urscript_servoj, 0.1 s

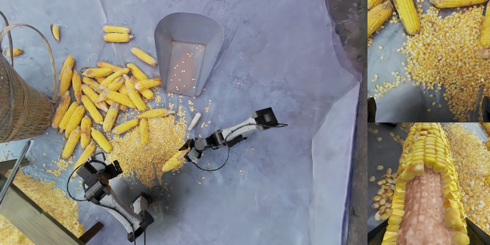R joints 75 75 34 7 -1 -33, 94 12 117, 19 80 -57, 90 9 43, 61. L joints 10 71 91 -87 8 19, 240 365 280, 39 -8 -92, -20 -98 0, 98. Camera 22 60 1320, 18 -12 -98, -57 -82 0
servoj([1.3040, 1.3086, 0.5849, 0.1172, -0.0250, -0.5720]) # right
rq_move(97) # right
servoj([0.1660, 1.2472, 1.5856, -1.5178, 0.1453, 0.3336]) # left
rq_move(2) # left

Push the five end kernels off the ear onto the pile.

servoj([1.2535, 1.2790, 0.4790, 0.1158, -0.2736, -0.4817]) # right
rq_move(204) # right
rq_move(0) # left
